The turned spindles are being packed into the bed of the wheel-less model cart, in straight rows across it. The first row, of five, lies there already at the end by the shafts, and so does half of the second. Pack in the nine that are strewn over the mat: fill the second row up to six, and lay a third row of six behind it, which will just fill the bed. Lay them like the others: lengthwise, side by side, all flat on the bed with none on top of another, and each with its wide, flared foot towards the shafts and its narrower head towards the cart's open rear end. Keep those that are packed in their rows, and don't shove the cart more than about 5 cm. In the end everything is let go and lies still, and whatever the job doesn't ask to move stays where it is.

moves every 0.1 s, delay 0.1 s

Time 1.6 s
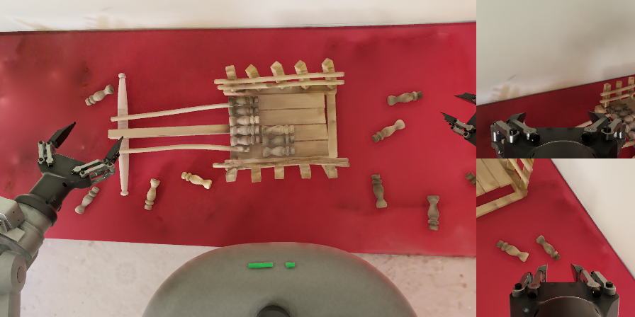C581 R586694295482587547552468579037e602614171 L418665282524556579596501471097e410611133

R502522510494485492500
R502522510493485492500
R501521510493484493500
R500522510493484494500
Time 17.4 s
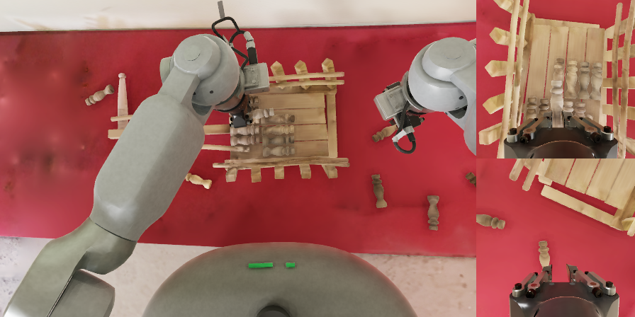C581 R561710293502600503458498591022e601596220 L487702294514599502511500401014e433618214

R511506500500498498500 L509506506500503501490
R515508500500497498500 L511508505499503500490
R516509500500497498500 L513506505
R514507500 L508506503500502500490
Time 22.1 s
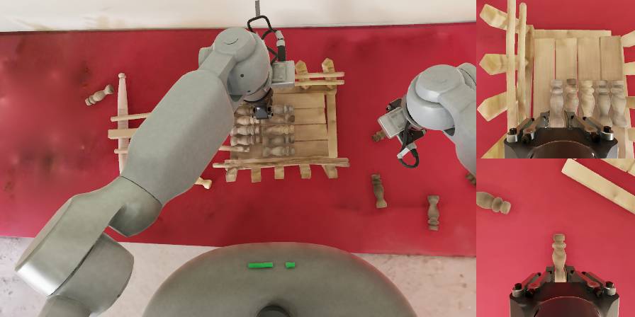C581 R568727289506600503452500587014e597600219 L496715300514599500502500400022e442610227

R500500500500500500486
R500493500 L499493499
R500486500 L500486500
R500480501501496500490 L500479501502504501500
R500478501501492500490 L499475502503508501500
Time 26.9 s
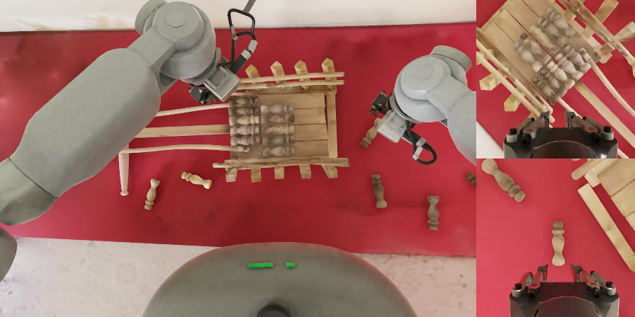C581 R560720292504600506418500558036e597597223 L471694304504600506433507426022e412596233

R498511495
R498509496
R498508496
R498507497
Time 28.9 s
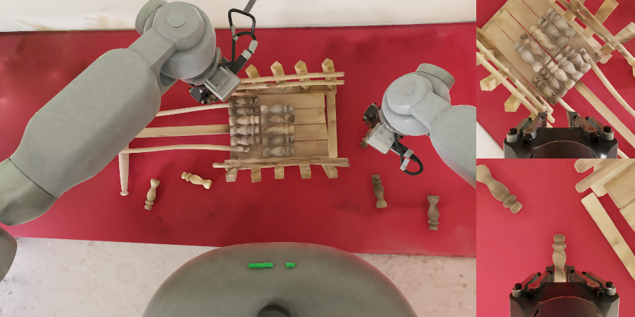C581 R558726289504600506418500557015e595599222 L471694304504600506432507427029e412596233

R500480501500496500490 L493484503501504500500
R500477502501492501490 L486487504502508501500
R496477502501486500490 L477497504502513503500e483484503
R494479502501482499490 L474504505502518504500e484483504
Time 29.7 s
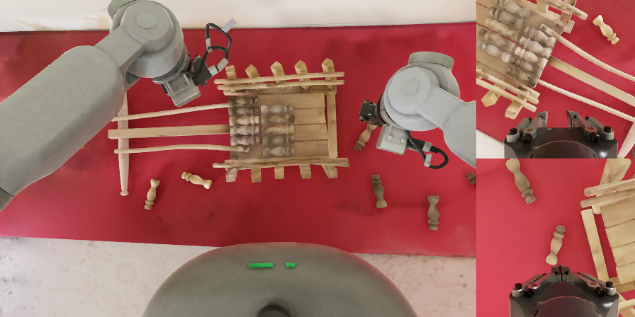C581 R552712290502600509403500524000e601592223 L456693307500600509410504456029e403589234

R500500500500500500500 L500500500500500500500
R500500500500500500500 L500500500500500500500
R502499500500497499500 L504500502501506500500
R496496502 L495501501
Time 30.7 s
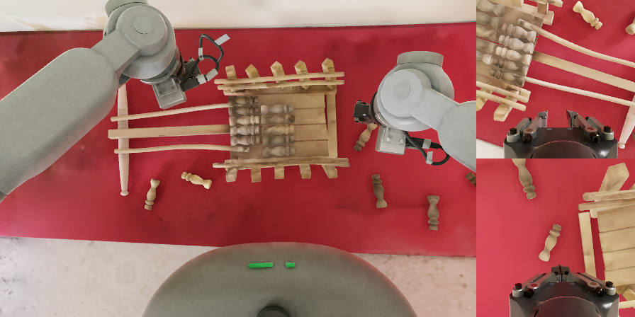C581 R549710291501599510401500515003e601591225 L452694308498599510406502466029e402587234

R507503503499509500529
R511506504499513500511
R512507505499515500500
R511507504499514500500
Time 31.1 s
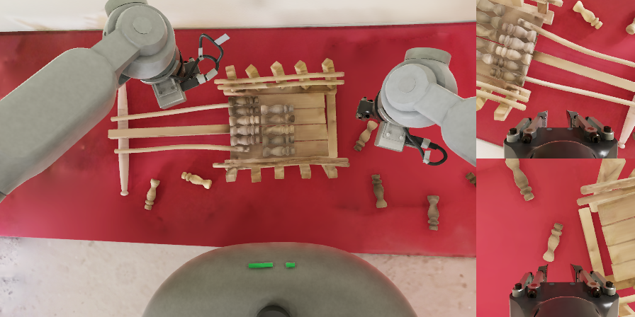C581 R552711292502600509404500528036e601592224 L452694308498599510406502466029e401587234

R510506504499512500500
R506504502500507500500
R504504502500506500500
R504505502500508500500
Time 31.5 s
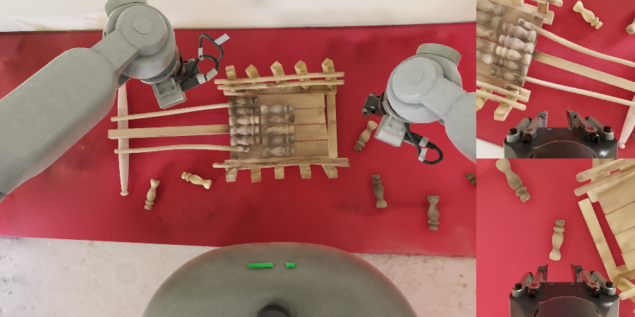C581 R555714292503600507409500541036e600593224 L452694308498599510406502466029e401587234

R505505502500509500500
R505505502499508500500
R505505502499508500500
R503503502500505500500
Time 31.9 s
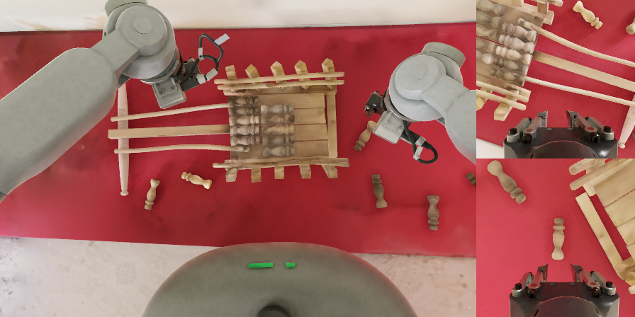C581 R557716293504600506414500551036e599595223 L452694308498599510406502466029e401587234

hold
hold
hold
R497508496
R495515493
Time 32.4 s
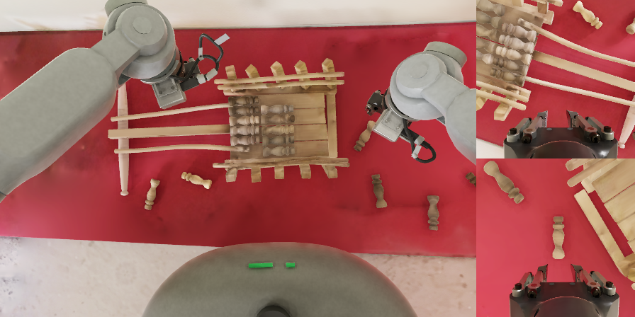C581 R557716293504600506416500554036e598596223 L452694308498599510406502466029e401587234

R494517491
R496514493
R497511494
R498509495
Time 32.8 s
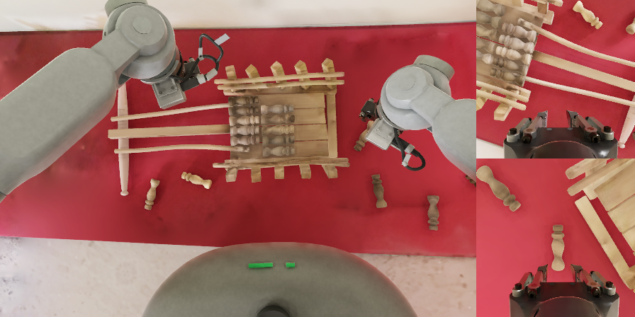C581 R555722290504600506416500554036e596598223 L452694308498599510406502466029e401587234

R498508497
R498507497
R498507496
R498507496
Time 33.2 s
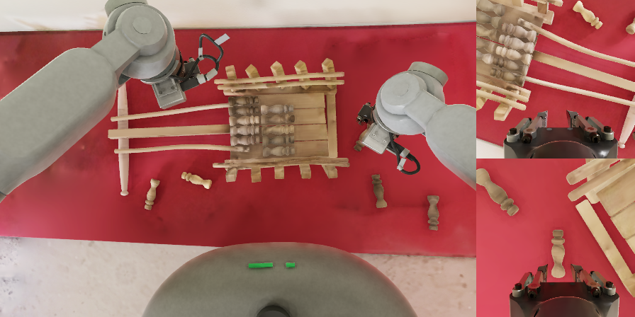C581 R554725289504600506416500554036e594599222 L452694308498599510406502466029e401587234

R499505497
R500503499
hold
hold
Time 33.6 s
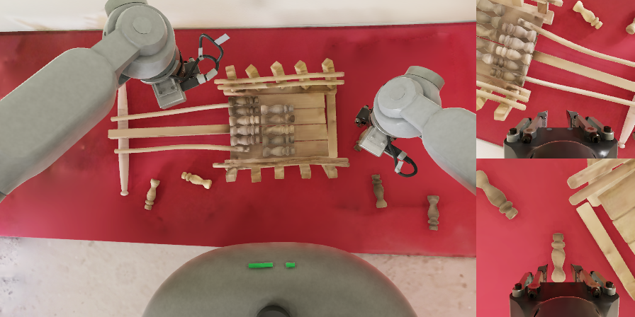C581 R554726288504600506416500554036e594600222 L452694308498599510406502466029e401587234

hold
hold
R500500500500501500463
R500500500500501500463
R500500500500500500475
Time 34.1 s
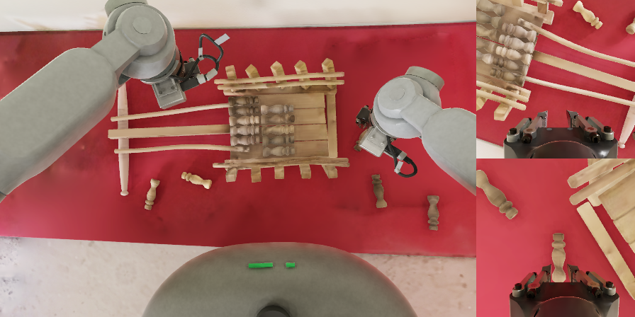C581 R554727288504600506416500554019e594600222 L452694308498599510406502466029e401587234

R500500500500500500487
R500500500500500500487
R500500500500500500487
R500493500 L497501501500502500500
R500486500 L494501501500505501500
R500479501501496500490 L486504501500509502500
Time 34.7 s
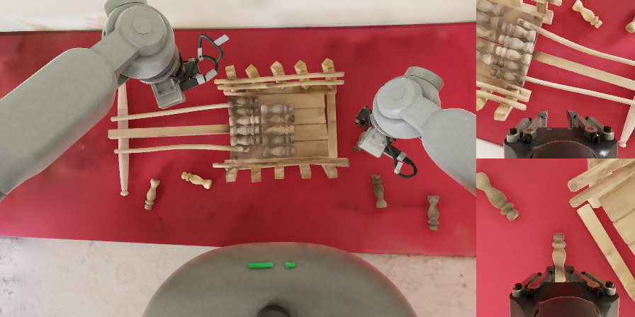C581 R554725288504600506416500554013e595599222 L452694308498599510405502468029e401587234

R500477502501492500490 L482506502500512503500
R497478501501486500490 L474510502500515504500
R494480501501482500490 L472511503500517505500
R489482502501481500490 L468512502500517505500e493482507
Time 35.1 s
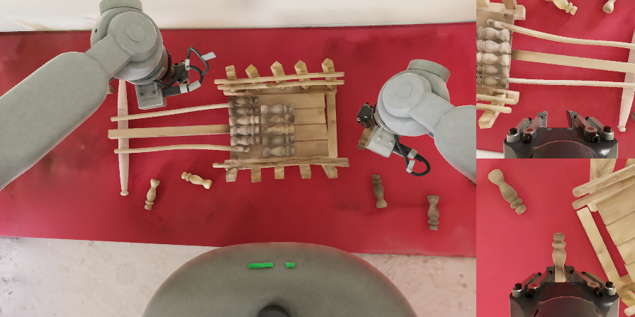C581 R552717288503600507409500541013e599596222 L444697310496599512401498488029e399584234

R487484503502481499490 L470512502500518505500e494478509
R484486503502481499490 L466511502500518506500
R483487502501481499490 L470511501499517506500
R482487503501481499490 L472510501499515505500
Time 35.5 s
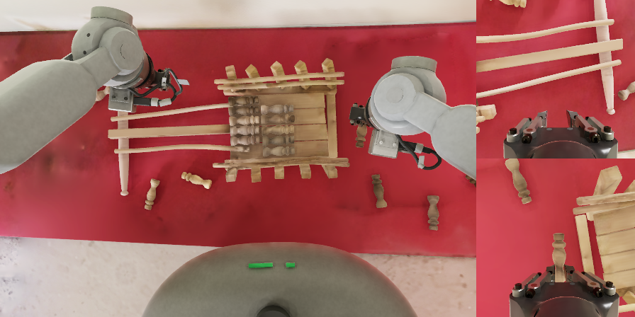C581 R547711290502599510401500515013e600592225 L433701312493599514401491515029e397578237

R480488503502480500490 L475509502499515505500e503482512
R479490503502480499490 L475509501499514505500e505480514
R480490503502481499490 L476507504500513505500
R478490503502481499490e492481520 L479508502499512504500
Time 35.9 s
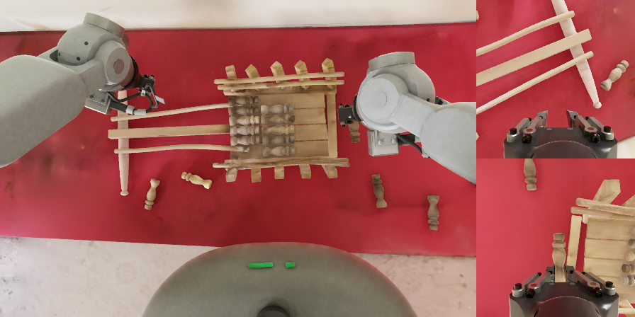C581 R540706292500599513401502487014e599588229 L423705313490598516408485535029e397572240

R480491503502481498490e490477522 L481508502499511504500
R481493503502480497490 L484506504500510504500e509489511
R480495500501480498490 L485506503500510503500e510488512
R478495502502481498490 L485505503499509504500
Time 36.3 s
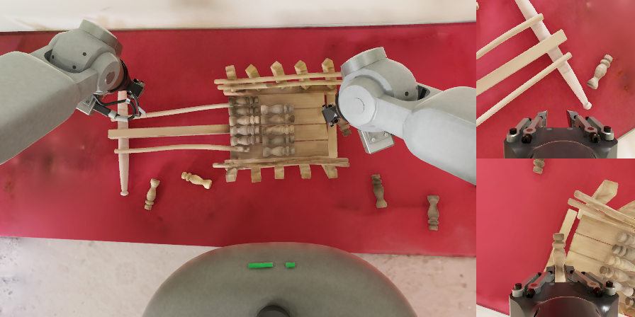C581 R531702294498599516408505460014e595581236 L416708314488598517415481550029e399570242

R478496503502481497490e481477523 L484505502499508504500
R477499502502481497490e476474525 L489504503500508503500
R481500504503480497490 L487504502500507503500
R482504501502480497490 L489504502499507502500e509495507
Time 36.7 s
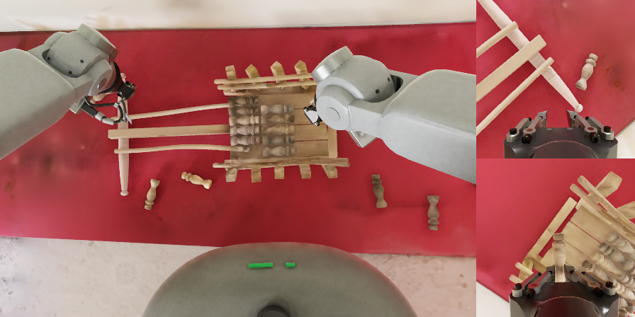C581 R522700297496598519423509437014e588574244 L410710314486597518423478560029e402568244

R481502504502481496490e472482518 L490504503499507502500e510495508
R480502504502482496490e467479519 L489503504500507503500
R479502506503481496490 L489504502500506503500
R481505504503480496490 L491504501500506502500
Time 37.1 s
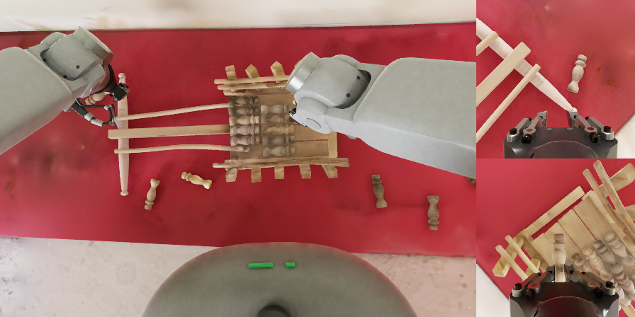C581 R514701298495598521443514419014e578568251 L406711315485597519430476567029e404567246

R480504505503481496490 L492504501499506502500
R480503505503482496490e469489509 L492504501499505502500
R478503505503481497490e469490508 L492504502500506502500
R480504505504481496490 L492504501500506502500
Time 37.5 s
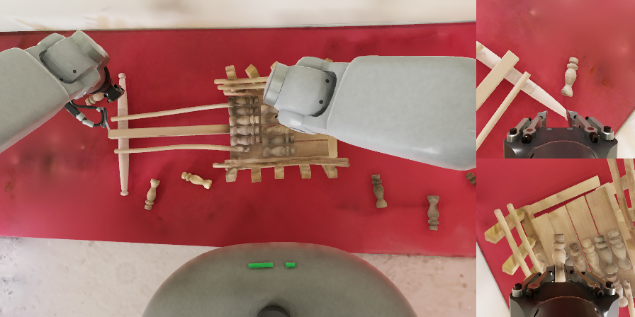C581 R505703300494597523468520408014e567565254 L402713316484597519437475573029e405568246

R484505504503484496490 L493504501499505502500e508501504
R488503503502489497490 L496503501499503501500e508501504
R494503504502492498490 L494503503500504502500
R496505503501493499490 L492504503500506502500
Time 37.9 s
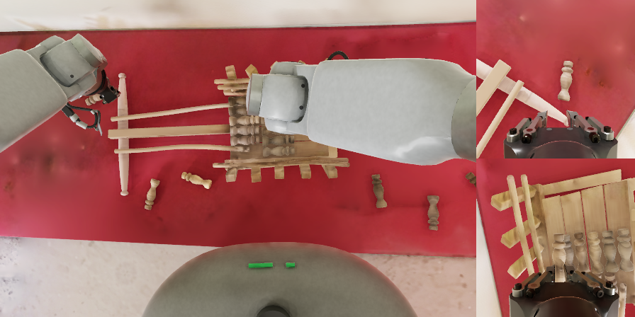C581 R499704302493596526488525404014e559564256 L399714316483597520442474577029e407568247

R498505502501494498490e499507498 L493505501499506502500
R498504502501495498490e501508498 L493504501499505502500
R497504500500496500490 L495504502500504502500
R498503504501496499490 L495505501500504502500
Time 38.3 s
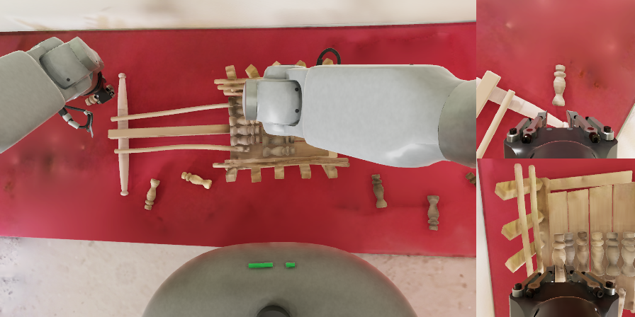C581 R497706303493596526497526404014e557566255 L396716317482596520449473582029e408570247

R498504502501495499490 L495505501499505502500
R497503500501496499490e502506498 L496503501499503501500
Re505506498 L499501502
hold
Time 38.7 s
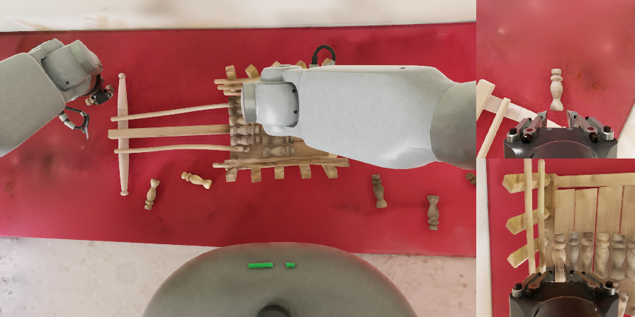C581 R496707304492596528503528404014e556567255 L394717317481596520453473584029e409571247

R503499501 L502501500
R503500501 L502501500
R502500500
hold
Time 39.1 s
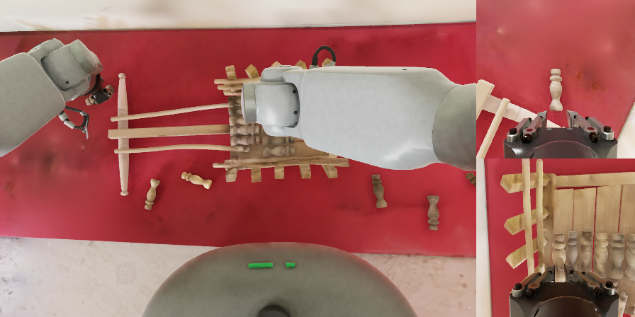C581 R497707304492596527503528404014e557567255 L394717317481596520453473584029e410572247

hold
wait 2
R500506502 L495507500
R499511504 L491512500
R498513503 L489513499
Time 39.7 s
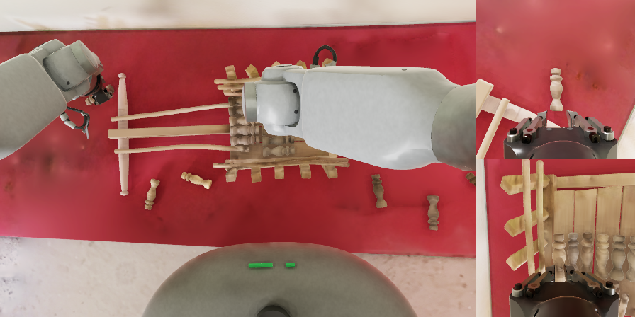C581 R497708304493596527502528404014e557568255 L394719317481596520454473585029e411574247

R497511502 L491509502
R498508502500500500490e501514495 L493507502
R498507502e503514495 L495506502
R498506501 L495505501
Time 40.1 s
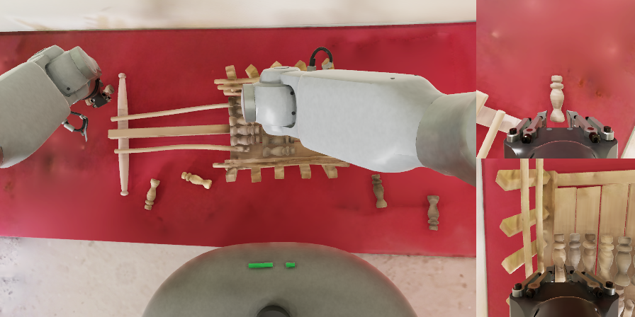C581 R496712305493596527503528404014e555573253 L390723317481596520454473585029e413580245

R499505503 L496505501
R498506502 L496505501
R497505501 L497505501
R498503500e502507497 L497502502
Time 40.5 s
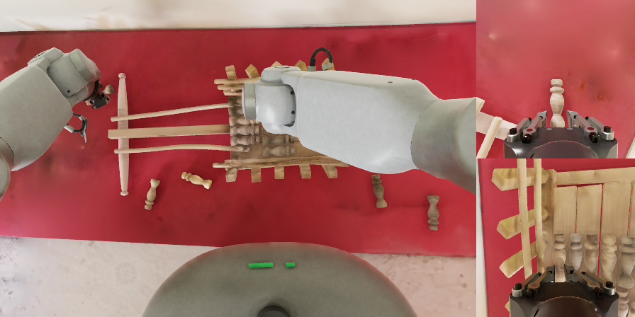C581 R496714306493596527502528404014e555576252 L389726317481596520454473585029e415584243

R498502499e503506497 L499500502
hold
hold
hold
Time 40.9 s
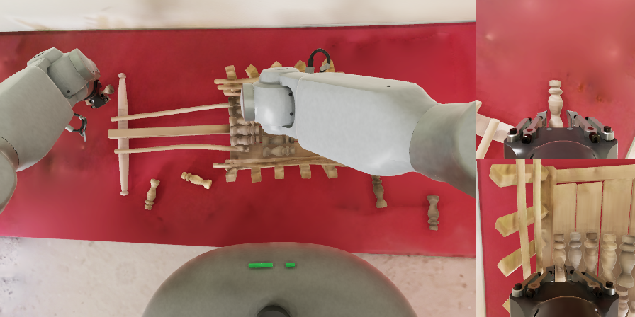C581 R496715306493596527502528404014e555577251 L388726317481596520454473584029e415585243

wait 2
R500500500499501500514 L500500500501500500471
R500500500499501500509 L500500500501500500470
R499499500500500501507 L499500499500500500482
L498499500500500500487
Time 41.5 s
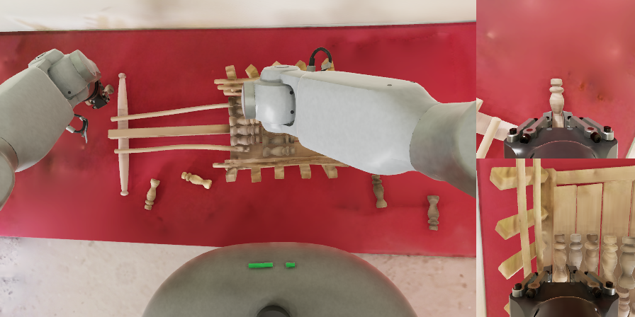C581 R496715306493596527502527404022e555577251 L389726317481596521454473584014e415585243

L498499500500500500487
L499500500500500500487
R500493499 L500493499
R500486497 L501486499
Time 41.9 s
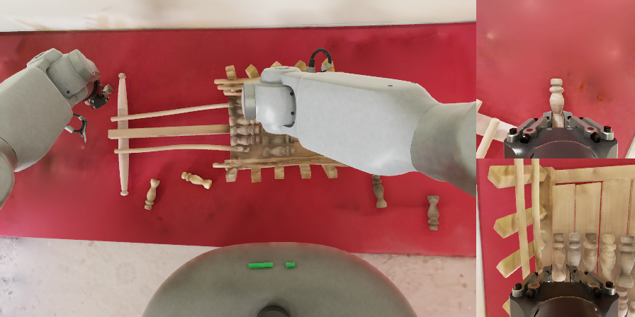C581 R496715305492596527502527404022e556577252 L389725317481596521453473584014e414583243

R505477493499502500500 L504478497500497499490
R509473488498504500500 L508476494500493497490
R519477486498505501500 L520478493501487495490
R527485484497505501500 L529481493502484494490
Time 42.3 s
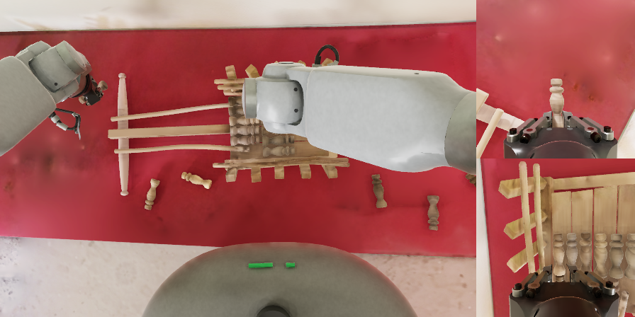C581 R498706303493596526498526404022e563571253 L389716317481596521446472580014e407572246

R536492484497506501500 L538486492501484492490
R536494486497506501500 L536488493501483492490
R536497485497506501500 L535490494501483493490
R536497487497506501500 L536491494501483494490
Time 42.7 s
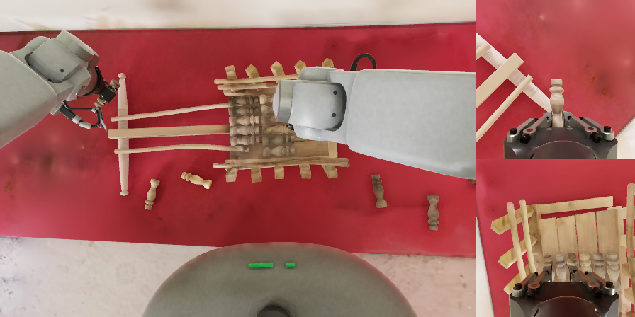C581 R511702297493597523490522403022e576566252 L402710314486597519425477562014e402565245

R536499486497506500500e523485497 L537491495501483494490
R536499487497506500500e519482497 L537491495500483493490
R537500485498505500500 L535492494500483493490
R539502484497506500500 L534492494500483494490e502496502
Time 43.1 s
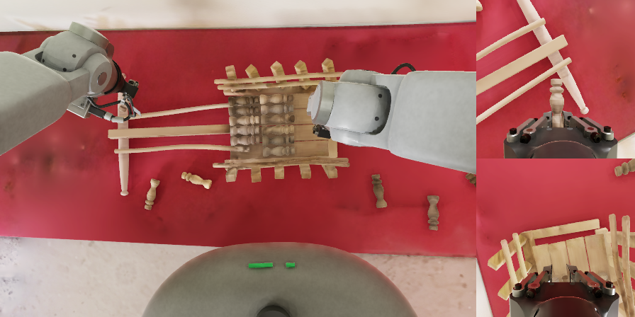C581 R524701292494598520481519404022e585561250 L416707312490598517410484540014e400565244

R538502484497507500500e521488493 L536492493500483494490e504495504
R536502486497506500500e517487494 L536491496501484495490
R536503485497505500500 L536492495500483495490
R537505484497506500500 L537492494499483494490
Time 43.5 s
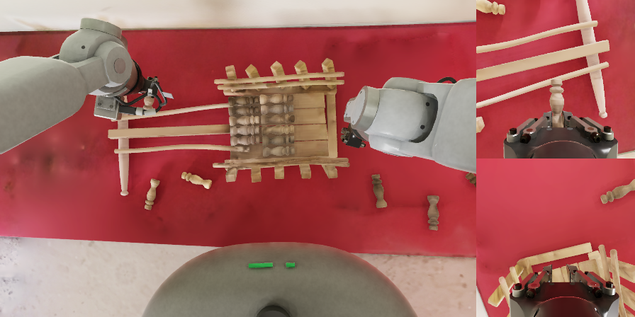C581 R538701287495598517473515405022e594558246 L429703309494599515401491515014e400564245

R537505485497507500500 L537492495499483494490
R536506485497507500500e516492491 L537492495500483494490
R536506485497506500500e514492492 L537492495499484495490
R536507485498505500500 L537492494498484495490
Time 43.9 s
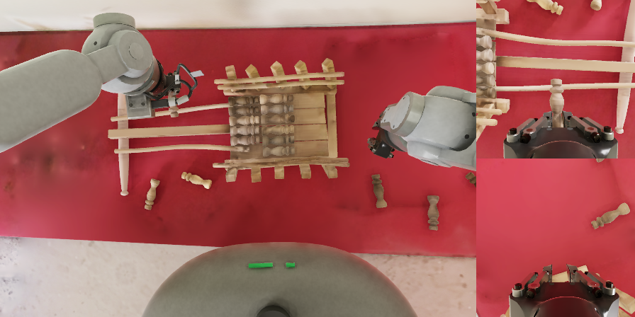C581 R551703281496599514464511407022e601556242 L443700307498599512401499488014e401566245

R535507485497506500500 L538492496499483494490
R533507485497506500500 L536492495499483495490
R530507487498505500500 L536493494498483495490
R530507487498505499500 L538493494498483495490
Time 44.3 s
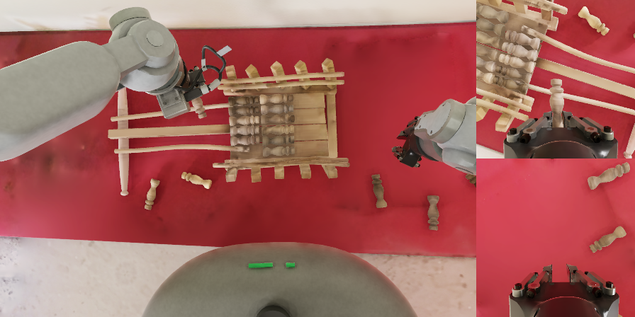C581 R564705276496599511457509410022e607555238 L457697305502599510407506463014e403568245

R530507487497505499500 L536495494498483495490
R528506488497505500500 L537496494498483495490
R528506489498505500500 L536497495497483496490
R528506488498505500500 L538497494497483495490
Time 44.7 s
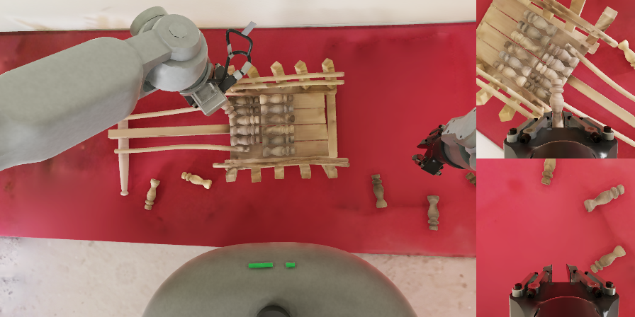C581 R574708272497600509451506413022e612555234 L471695302506599508421510440014e408572246

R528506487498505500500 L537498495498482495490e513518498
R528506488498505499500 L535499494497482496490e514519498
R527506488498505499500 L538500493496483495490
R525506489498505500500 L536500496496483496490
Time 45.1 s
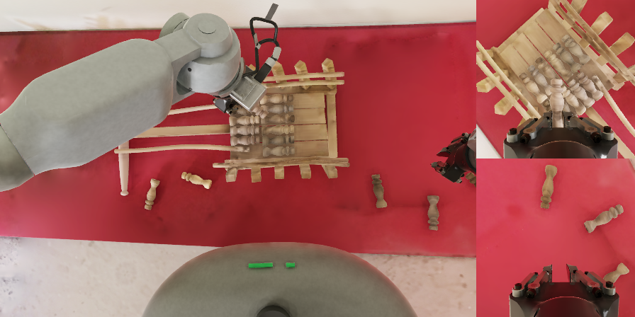C581 R585710268498600507445504416022e615555230 L486694299511599506440511421014e413579246

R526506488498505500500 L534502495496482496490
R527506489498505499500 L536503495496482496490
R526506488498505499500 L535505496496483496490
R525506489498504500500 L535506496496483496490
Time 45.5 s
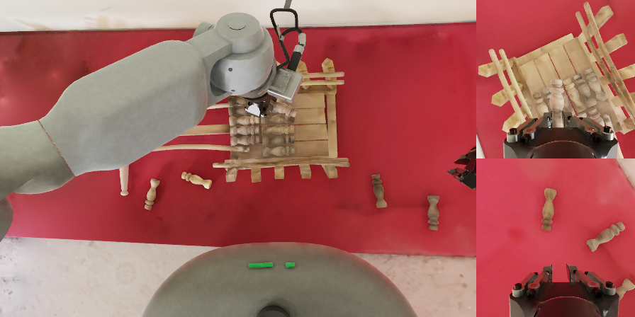C581 R594712264499600505440503420022e618555226 L500695297515599504464509407014e422585245

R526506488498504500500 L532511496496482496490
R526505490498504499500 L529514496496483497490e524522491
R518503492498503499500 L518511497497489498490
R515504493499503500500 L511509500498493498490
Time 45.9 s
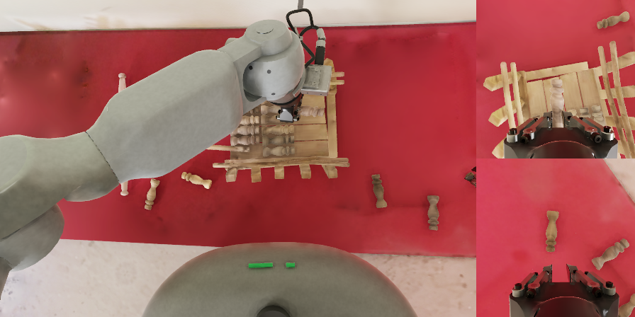C581 R603714260499600502436501423022e620556224 L512699295518598502487504401014e430592243

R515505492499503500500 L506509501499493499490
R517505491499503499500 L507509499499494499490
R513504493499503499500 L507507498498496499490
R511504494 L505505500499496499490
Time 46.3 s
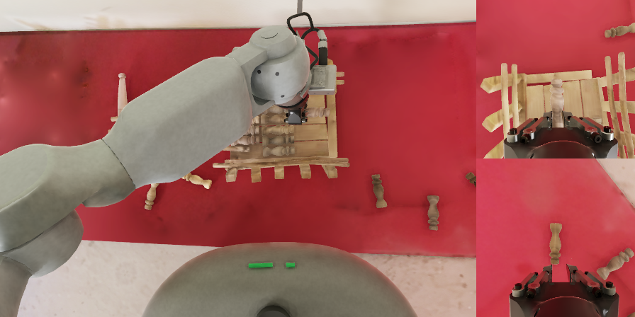C581 R608715258500600501433501426022e621556222 L515702295520598501495502400014e434595241

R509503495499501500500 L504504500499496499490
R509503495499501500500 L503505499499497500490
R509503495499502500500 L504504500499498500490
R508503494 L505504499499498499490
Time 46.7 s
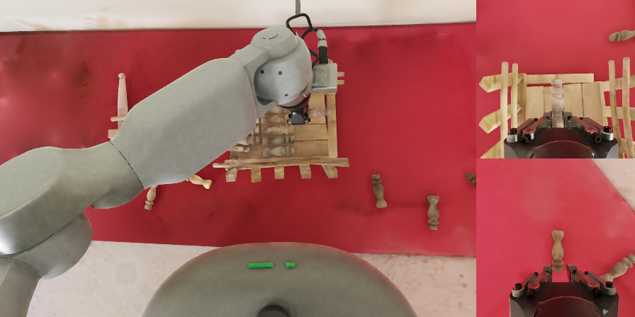C581 R612716257500600501431500427022e621557222 L516704295520598501500501400014e436596240

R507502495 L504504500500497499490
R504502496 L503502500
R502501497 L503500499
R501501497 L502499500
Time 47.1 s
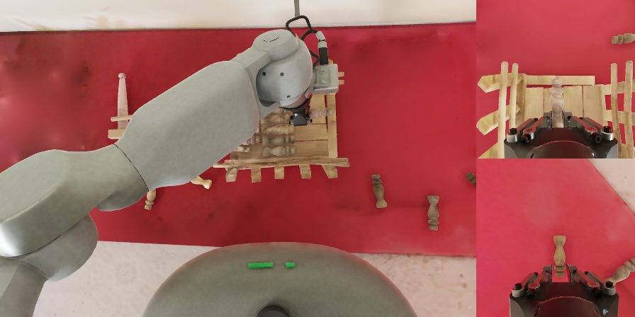C581 R613717256500600500430500428022e622557221 L516705295521598501503501400014e437597240

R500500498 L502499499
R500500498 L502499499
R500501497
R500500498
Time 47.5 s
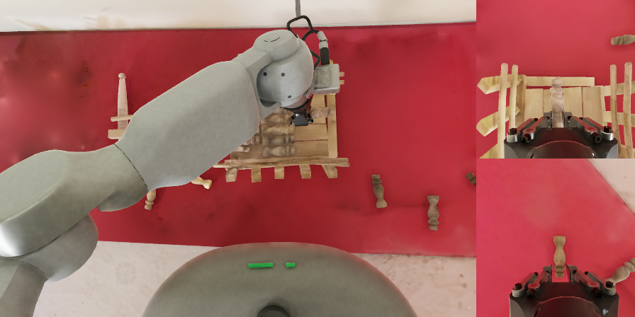C581 R614717256500600500430500428022e622557221 L517705294521598501503501400014e437597240

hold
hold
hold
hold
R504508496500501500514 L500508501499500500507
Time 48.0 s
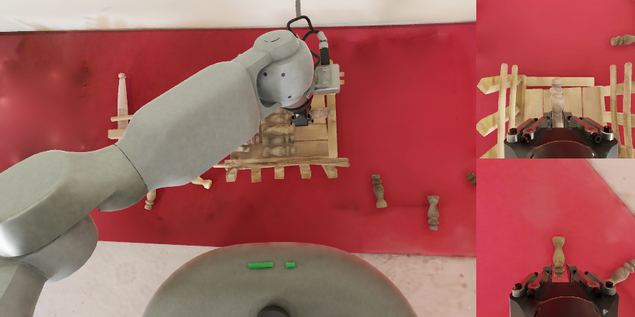C581 R613717256500600500430500428022e622558221 L517705294521598501503501400014e437598240

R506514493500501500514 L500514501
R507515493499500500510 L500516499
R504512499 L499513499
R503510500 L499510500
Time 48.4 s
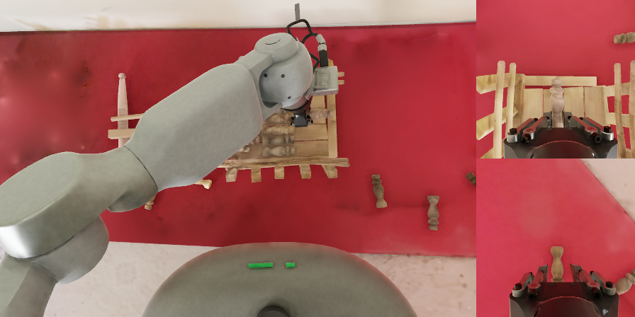C581 R616721252500600499430499429035e621561221 L517710294521598500503500400014e440598239

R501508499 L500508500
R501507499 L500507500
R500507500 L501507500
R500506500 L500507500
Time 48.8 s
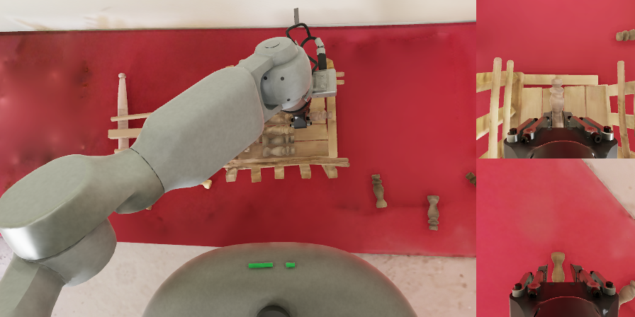C581 R617725251500600499430499428036e620563221 L517713294521598500503500400014e442599239

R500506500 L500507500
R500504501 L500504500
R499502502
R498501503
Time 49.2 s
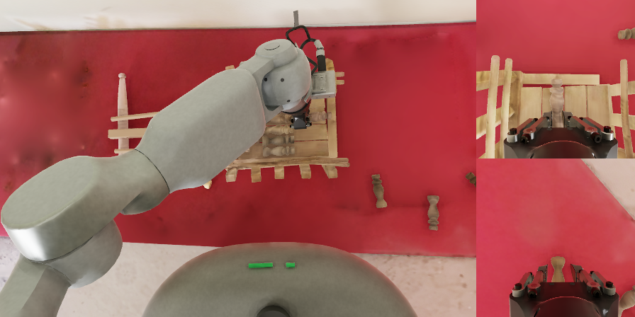C581 R618726250500600499430499428036e620565221 L517714294521598500503500400014e443600238

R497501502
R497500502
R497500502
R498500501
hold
